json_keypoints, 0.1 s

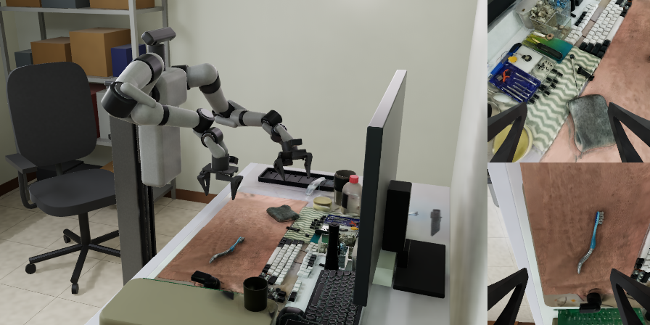R 301 -184 173, -1 -2 -100, 100 1 -1, 89. L 479 97 157, 41 -63 -66, -86 -51 -5, 89. Camera 936 -1643 863, -33 88 -34, 93 35 0
{"right": {"points": [302.5, -181.9, 293.4, 246.2, -184.8, 174.2, 355.5, -184.1, 172.7]}, "left": {"points": [429.0, 172.4, 235.6, 432.1, 68.9, 154.1, 525.3, 124.7, 159.3]}}

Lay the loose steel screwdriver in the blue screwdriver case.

{"left": {"points": [421.8, 157.5, 224.8, 420.0, 55.8, 141.1, 513.5, 111.5, 142.1]}}
